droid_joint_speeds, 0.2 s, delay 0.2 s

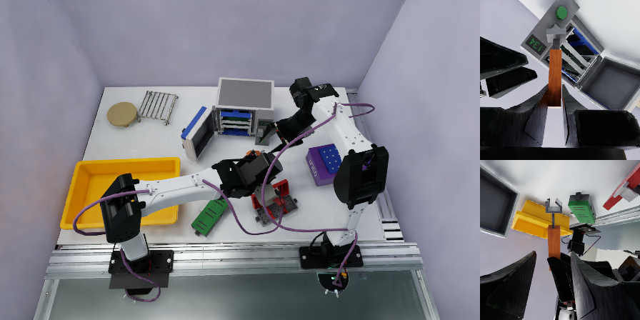R joints 14 106 100 -79 -31 73, 311 -104 201, -7 51 -86, -85 -47 -22, 44. L joints -68 99 79 -32 -32 93, 276 -55 200, 68 -29 -67, -27 75 -60, 16. Camera -168 7 956, 49 -2 -87, -3 -100 1

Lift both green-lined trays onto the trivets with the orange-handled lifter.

[0.00, -0.84, -0.99, 1.18, 0.75, 0.47, 0.31, 0.16, 0.12, 0.29, -0.30, 0.13, -1.11, 1.00]
